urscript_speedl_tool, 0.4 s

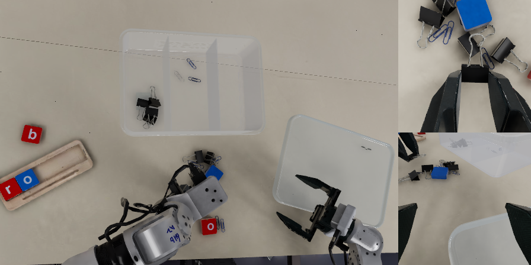R 355 645 -51, -84 20 51, 52 -1 85, 82. L 149 667 -45, 41 87 27, 53 1 -85, 24. Camera 700, 25 96 11, 97 -25 0

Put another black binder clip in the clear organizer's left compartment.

speedl(in_tool([0.000, 0.000, 0.000, 0.00, 0.00, 0.00]), a=5) # right
rq_move(0) # right
speedl(in_tool([0.038, -0.038, -0.072, 0.00, 0.00, 0.00]), a=5) # left
rq_move(255) # left
